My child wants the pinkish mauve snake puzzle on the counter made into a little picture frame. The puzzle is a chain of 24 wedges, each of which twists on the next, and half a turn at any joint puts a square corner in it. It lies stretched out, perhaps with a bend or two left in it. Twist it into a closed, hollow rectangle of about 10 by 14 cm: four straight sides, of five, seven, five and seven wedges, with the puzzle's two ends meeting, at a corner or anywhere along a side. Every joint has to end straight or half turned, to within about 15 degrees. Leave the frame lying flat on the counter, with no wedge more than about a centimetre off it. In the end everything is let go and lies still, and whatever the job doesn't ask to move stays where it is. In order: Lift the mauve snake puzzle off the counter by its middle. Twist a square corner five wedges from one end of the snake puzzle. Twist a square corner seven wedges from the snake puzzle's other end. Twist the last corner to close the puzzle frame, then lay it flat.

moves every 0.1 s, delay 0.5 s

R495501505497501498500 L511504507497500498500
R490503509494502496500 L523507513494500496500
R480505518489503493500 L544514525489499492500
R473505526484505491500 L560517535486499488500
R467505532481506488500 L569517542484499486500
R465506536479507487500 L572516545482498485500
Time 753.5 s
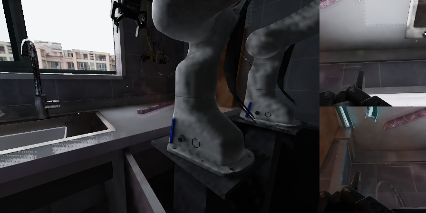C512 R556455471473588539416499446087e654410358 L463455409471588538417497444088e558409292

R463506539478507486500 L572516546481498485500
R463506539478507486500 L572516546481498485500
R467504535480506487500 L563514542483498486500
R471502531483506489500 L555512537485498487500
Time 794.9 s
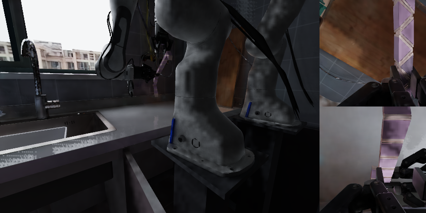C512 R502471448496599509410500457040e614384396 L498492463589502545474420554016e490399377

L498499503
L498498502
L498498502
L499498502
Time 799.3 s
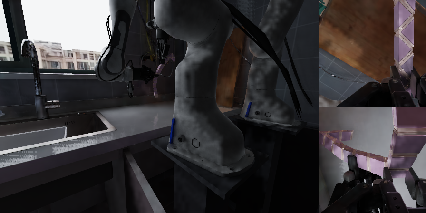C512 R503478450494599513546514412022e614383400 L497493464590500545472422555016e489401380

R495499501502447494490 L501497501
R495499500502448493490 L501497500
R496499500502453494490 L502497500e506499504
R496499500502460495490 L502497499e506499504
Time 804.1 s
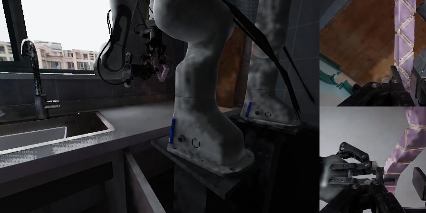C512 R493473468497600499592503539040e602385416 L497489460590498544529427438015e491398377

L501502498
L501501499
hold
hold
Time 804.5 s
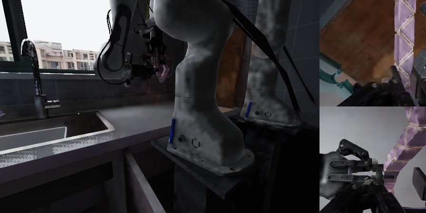C512 R493472467497600498592503540040e602385416 L497489460590499544529427438015e491398377

hold
hold
hold
hold
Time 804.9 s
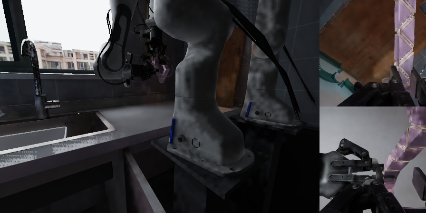C512 R493473467497600498592503540040e602385416 L497489460590500544530428437015e491398377

R500500500500500500510
R500500500500500500510
R500500500500500500507
hold
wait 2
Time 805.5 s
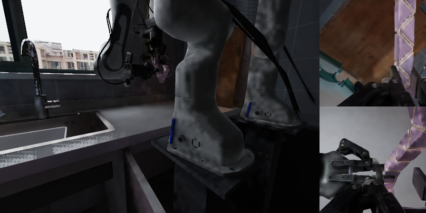C512 R493473467497600498592503540041e602385416 L497489460590500543530428437015e491398377

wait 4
R500508500
R501516500502500500500
R501520500
R500522500
R500519501
R500515502503501502500
R500509502503501502500
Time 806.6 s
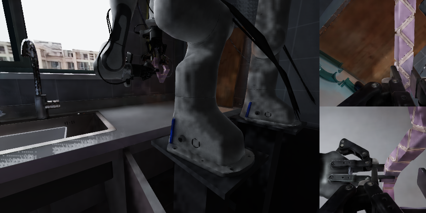C512 R493473467498600498592503540050e602385416 L497489460590500543530428437015e491398377

R501505502503501502500
R501503502503501502460
R501503502503501502460
R501503502503501502460
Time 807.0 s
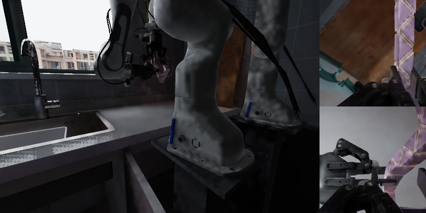C512 R493479466499600497591502540050e600385417 L497489460590500543530428437015e491398377

R501503502503501502463
R500502501503500502472 L502499500
R501501500502500501476 L503498499
R501501500502500501476 L503498499
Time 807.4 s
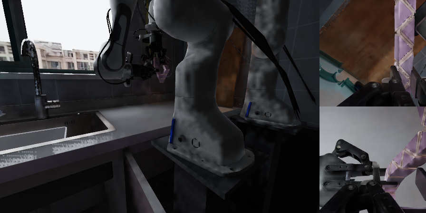C512 R493479466499600497591502540042e600385417 L497489460590500543530428437015e491398377

R501501500502500500476 L503498499
L503498499
L503498500
L503498500
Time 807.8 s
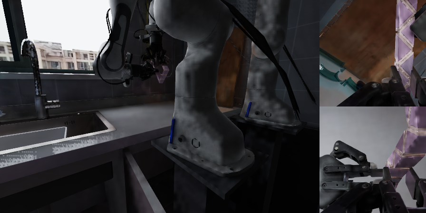C512 R493480467498600497592503540023e600385417 L497490460590501544531428438015e491398377

L503498500
R500501501501514500490 L503498500
R500501501500529500490 L502498500
R500501501499549500490 L502498500
R500501501498563500490 L502498499
R500501501498569500490 L502498499
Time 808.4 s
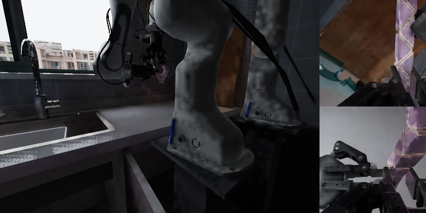C512 R493480467497600498591503541023e601385417 L497490460590501544531428438015e491398377

R500501501499553500490 L501498500
R500501501499556500490 L501498500
R500501501498563500490 L501498500
R500501501498569499490 L501498500
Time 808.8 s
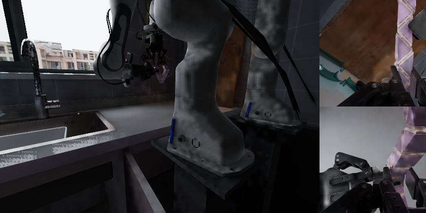C512 R494480467497600499599503511023e601385416 L497490460590501544531428438015e491398377

R500501502498554500490 L501497500
R500501502498557500490 L501497500
R500501502498563500490 L501497500
R500501501498570499490 L501497500
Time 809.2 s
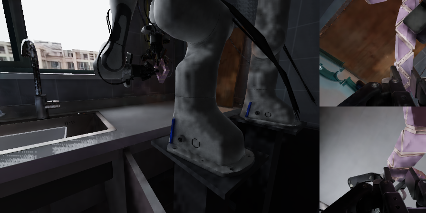C512 R494480467496600499584503445023e601385416 L497490460590501544531428438015e491398377

R500500501498554499490 L501497500
R501501501498557499490 L501497500
R501501501498563499490 L501497500
R501500501497570499490 L501497500
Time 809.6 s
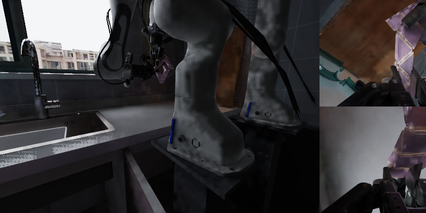C512 R494480466496600500537501407023e601385416 L497490460590501544531428438015e491398377

R501500501498554499490 L501497500
R501500501498550499490 L501497500
R501501500498550499490 L501498500
R501501500498545498490 L501498500
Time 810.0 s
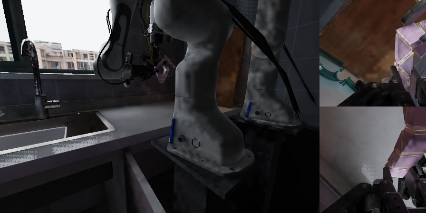C512 R494480466496600500477499403023e602385416 L497490460590501544531428438015e491398377

R500501500498538498490
R500501500498527498490
R500501500498519498490
R500501500498512498490
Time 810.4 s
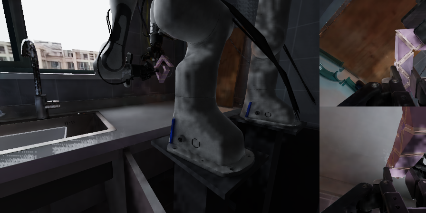C512 R494480466495600501433497426023e602385416 L497490460590501544531428438015e491398377

R500501500498507498490
R500502500499504499490
R499502500499503499490
R499502500499502499490
